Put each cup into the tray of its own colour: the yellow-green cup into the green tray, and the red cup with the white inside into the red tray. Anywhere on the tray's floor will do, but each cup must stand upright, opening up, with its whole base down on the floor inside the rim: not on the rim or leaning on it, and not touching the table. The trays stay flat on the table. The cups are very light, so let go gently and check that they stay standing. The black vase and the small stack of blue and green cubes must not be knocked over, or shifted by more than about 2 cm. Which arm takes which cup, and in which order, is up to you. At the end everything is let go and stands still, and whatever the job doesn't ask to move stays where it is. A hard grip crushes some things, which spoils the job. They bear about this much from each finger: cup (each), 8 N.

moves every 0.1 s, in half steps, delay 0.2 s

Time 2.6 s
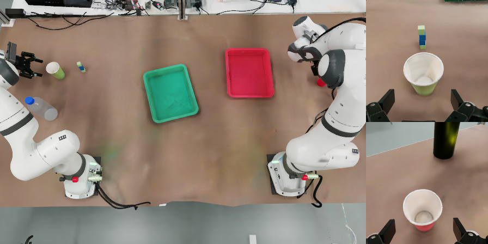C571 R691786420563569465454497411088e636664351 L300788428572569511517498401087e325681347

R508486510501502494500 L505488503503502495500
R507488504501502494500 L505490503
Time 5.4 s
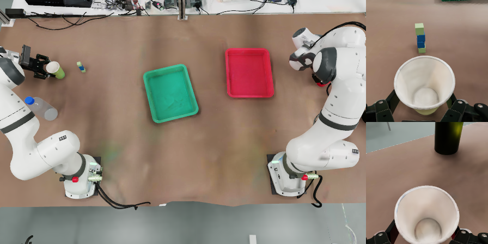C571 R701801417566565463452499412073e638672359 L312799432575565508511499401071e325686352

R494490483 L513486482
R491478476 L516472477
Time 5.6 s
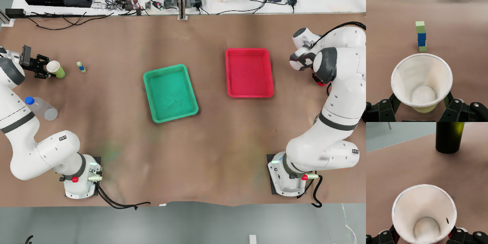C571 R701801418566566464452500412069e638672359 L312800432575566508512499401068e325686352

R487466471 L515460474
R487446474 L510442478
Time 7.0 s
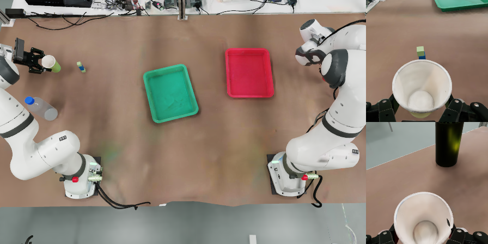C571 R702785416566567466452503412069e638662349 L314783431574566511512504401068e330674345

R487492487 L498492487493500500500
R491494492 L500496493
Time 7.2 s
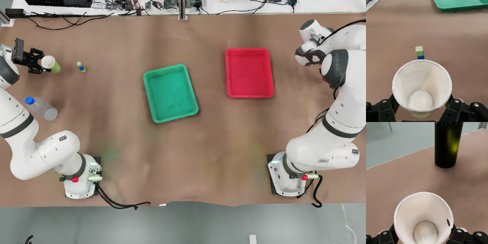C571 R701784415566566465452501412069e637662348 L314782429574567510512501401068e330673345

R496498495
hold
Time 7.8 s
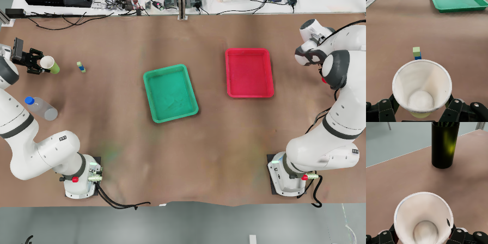C571 R700783414565567464452500412069e637661347 L314781428574567508512499401068e330673345

R502502504
R502502504
R502502504
R502502504
R502502504
R502502504
R502502504
R502502504
R502502504
R502502504
R485502505500498500500 L500488493502502501500
R468502507 L497474485502504501500
R433502511500492500500 L513446466502508501500
R400500515500486500500 L531420448503512499500
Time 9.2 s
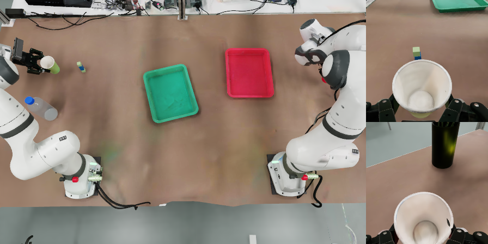C571 R699783414565567465452500412069e637661347 L314781428574567508512499401068e331673345

R364498517499480497500 L579412437503518499500
R340494512499474497500 L621416430503522499500
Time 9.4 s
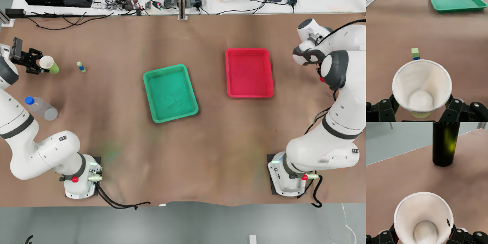C571 R695783416566568466455499411069e635661347 L314778427574567507511499401068e331671343

R325488508501470498500 L661436432502528501500
R322482506502466497500 L684456437503532502500
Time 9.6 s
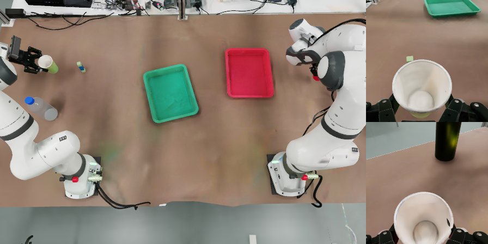C571 R685784419567568470460499408069e632661347 L318772423574567504507499400068e334667341

R328476505502462497500 L693476445503536502500
R332472505502460497500 L689492451505536503500
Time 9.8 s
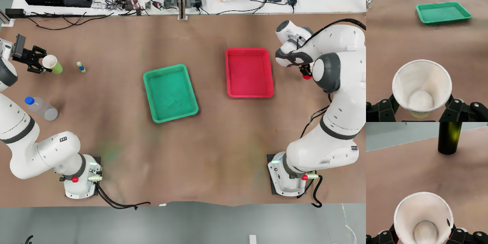C571 R671785421569568475468498405069e628660347 L330767420575566499500498400068e339661337

R335472507503456495500 L682502456505536503500
R340472512505456496500 L676506462507538504500
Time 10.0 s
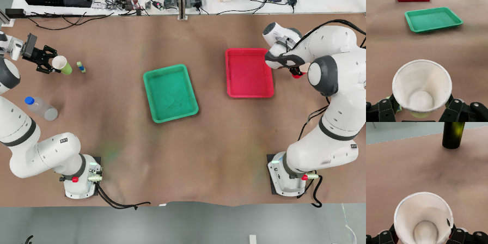C571 R657784423571568482478498403069e624659345 L345765417575566491491497400068e345657334

R340474515506456494500 L672510465508538502500
R341476518506456494500 L670512468508540502500
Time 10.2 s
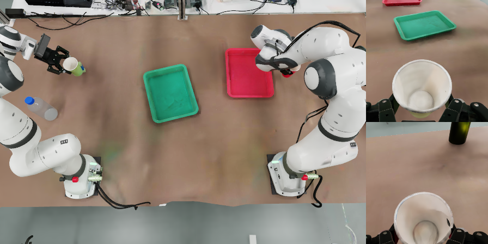C571 R643784424572569490488497401069e620659344 L359765414574565484481497402068e349655333

R342480520506458494500 L668514471508540502500
R340484526506462494500 L667516473508542502500
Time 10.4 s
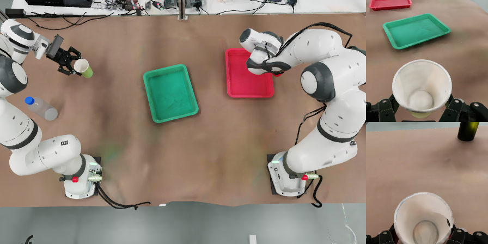C571 R629783425572569498499498400069e616658342 L373766412572565477472497404068e353654333

R353502532504468493500 L668518476508542502500
R368524538504474493500 L666520479508540502500
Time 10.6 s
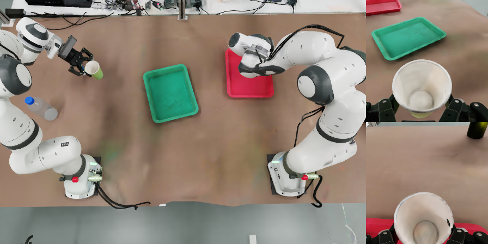C571 R613782426572569508512499401069e612658341 L390767409569565468459498409068e358654333

R409556537502480492500 L666526482505538503500
R442580535502488492500 L668530488503538502500
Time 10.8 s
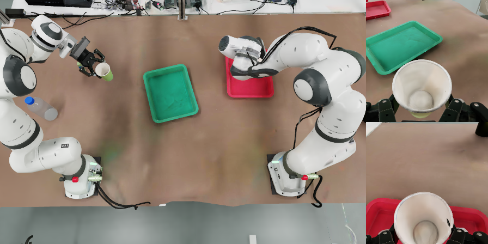C571 R602782428571569514520499402069e608660342 L404767406565566461449499414068e362654334

R473580530504494493500 L669532493502536501500
R488570528506496494500 L670532499502534501500
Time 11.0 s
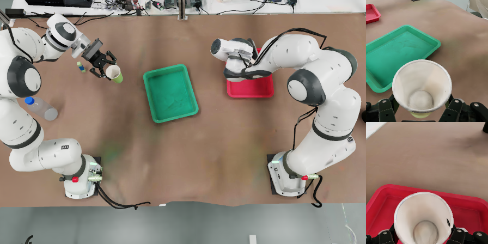C571 R596785429571569516523498403069e605663343 L413768404561566457443500418068e364654335

R495552525506498497500 L673534502502532501500
R494540522508498498500 L675536503500530500500
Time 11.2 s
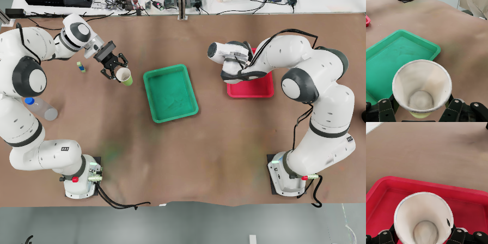C571 R595792429571568516524497403069e603667347 L426770401556567451435500424068e368656338

R495532520507496500500 L676538502501528498500
R494530518507496500500 L677542503501526498500
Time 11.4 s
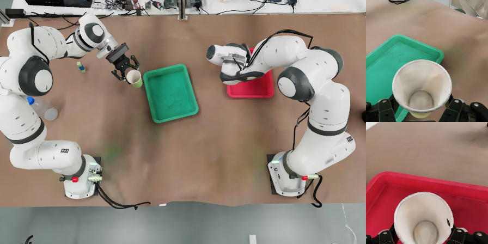C571 R595797430572568515524496403069e602670350 L442773399550567445427499432068e373660343

R495522516507496500500 L670552503501522498500
R495514516507496500500 L665560507501520498500
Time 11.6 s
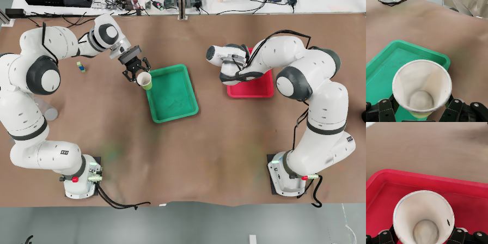C571 R595798430572568515524496403069e601671351 L452775397547567443423499436068e376663346

R495506516508496498519 L631576515499512497500
R496502514510496499519 L599588521499506497500
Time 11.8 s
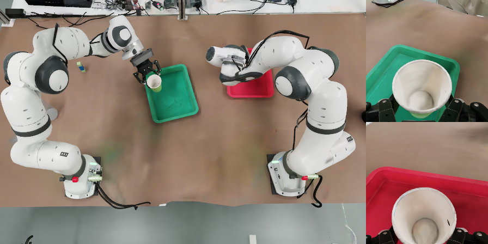C571 R595800430572568515524496403069e601672351 L467779395542568439418499443068e383669351

R494492506510496499517 L559582526
R490484497507496500508 L534570529
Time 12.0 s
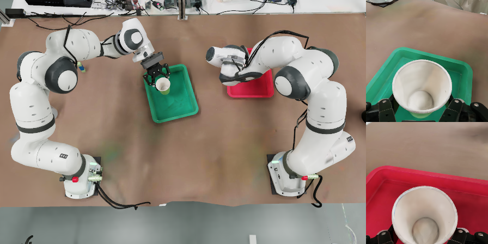C571 R594800431572568515524496403076e601672352 L474783394540568438416499446068e386673353

R481466484505498499500 L520552528
R474446473 L514538527
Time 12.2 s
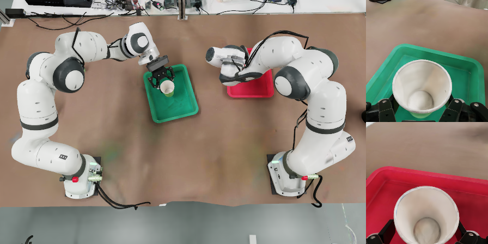C571 R594800431572567516524498403088e600672351 L478791394539567437416498446068e389679357

R458412468 L515532523
R445386463 L514530520
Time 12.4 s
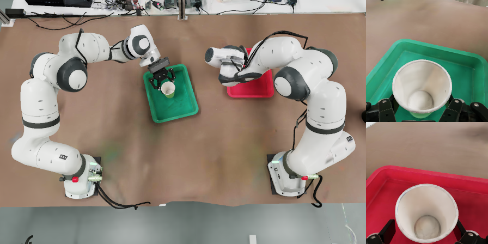C571 R592800431572567517525498403088e600672351 L478794395539567437416498446068e389682359

R442380461 L513522517
R444382465 L513514517
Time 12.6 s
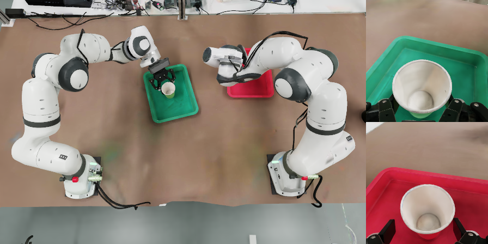C571 R588793430572567519526500403088e599669348 L478797395539567437416498446068e390684360

R459406471 L511506516502500497519
R473430475 L511502516502500497519
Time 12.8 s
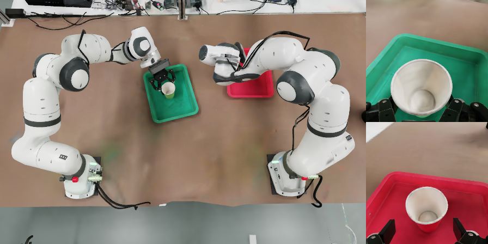C571 R584786428572566520525501403088e599667345 L478798395539567437416498445068e390684360

R488458481 L504492514502500497517
R499476483 L495484513502500497507
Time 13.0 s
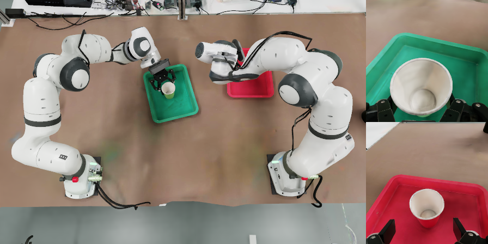C571 R580780427572566520525502403088e599665343 L478798396539567437416498445076e390685360

R504486486 L484466516
R504488486 L470448519
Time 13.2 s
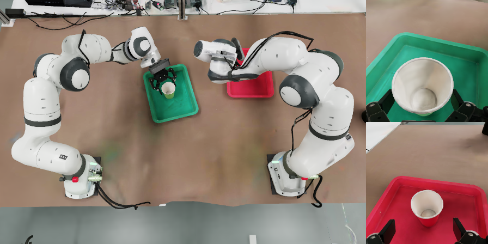C571 R579777427572566520525502403088e599664342 L478798396540567437416498445087e390685360

R504490486 L459414534
R504490486 L453386544
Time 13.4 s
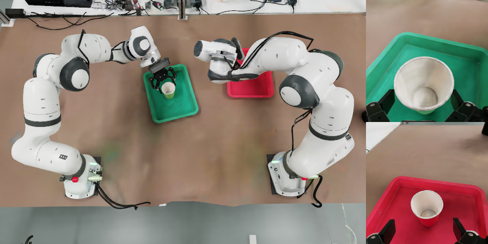C571 R579777427572566520525502403088e599664341 L478797397540567438417499445087e389685360

R503490488 L454378550
R501490491 L457382549
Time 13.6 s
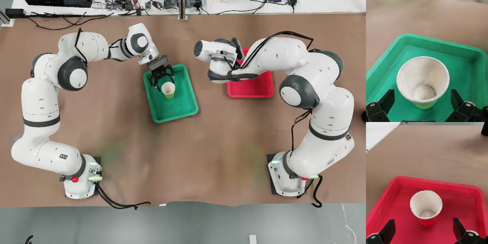C571 R579777426572566519525501403088e599664341 L476793400540567438417499445087e388683360

R500492496 L467406536
R502496497 L476430525
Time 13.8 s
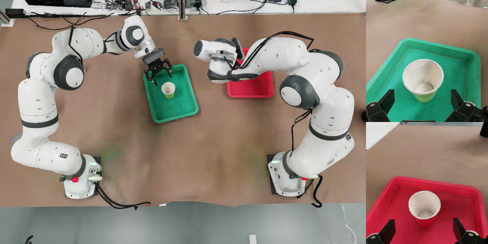C571 R579776425572566518525500403088e599664341 L472784404541567438416500445087e386681359

L487458511
R503504499 L494476503
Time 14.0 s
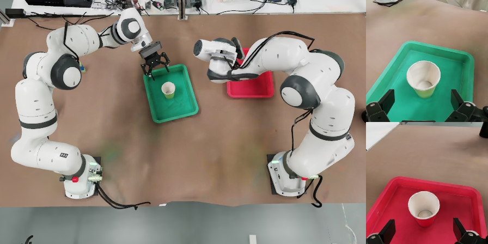C571 R579775425572566518525499403088e599663341 L470778408541567438416501445087e384679358

R503504499 L497484498
R503504499 L498486496
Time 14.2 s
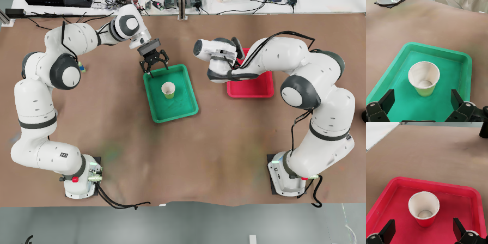C571 R579775425572566518525499403088e599663341 L469775409541568438416501445087e384679358

L497486498
L497488498
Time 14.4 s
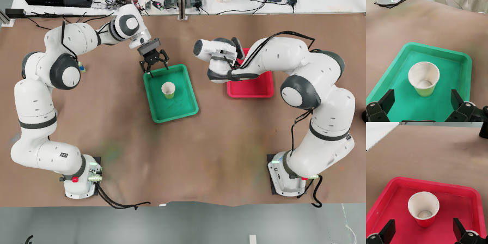C571 R579775425573566518525499403088e599663341 L469775409540567438416500445087e384679358

L496488500
L497492501
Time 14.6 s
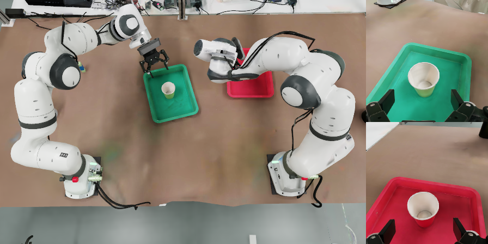C571 R579775425573566518525499403088e600663341 L469775409540567438416500446087e384679358

L497496501
hold
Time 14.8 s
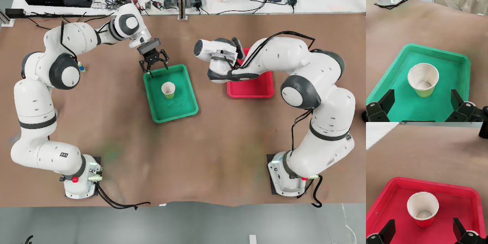C571 R579775425573566518525499403088e600663341 L469774409540567438416500445087e383679358

hold
hold
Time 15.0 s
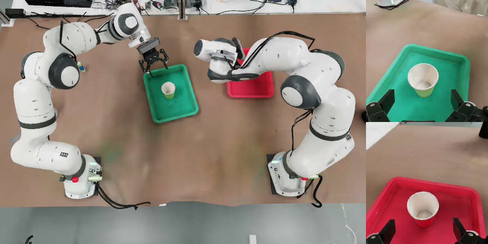C571 R579775425573566518525499403088e600663341 L468774409540567438416500445087e383679358

hold
hold
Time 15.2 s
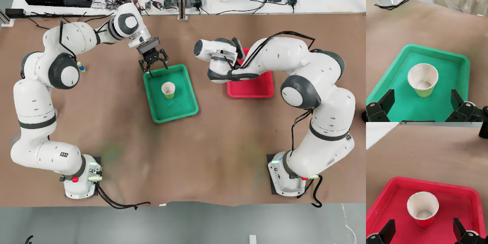C571 R579775425573566518525499403088e600663341 L468773409540567437416500445087e383679358

hold
hold
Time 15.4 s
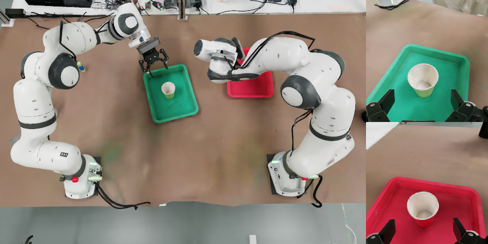C571 R579775425573566518525499403088e600663341 L468773409540567437416500445087e383679358

hold
hold
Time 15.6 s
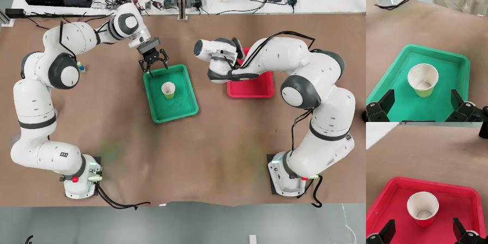C571 R579776425573566518525499403088e600663341 L468773409540567437416500445087e383679358

hold
hold
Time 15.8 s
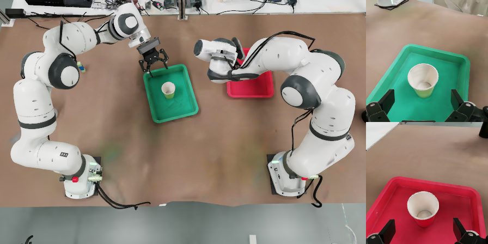C571 R579776425572567518525499403088e600663341 L468773409540567437416500445087e383679358

hold
hold
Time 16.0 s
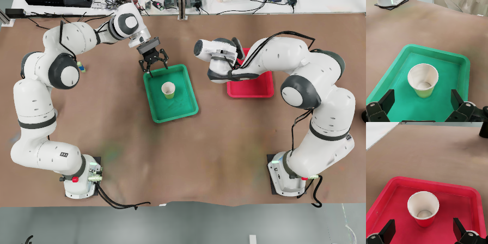C571 R579776425572567518525499403088e600663341 L468773409540567437416500445087e383679358

hold
hold
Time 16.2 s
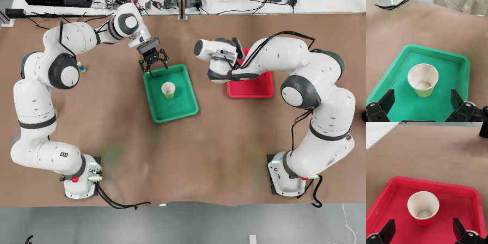C571 R579776425572567518525499403088e600663341 L468773409540567437416500445087e383679358

done
